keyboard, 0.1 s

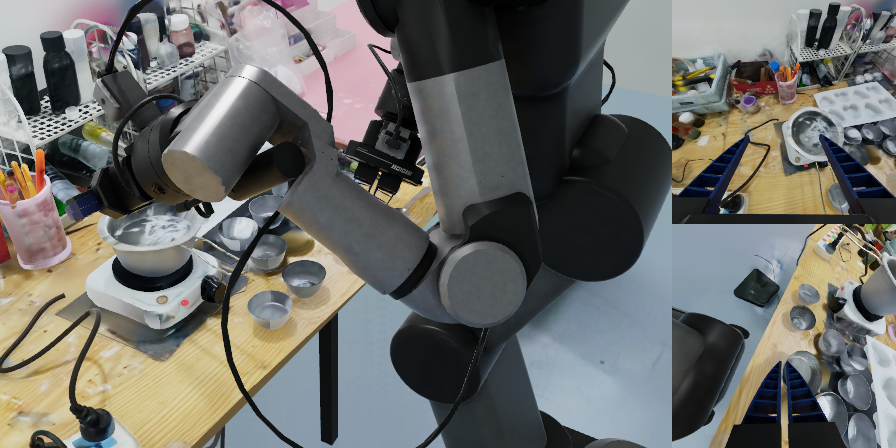R 32 694 986, -39 71 -59, -92 -31 24, 6. L -256 518 796, -58 60 55, 69 1 73, 102. Camera 746, 0 58 82, 100 0 0

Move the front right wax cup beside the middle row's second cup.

R> a1 f2 s4 x6
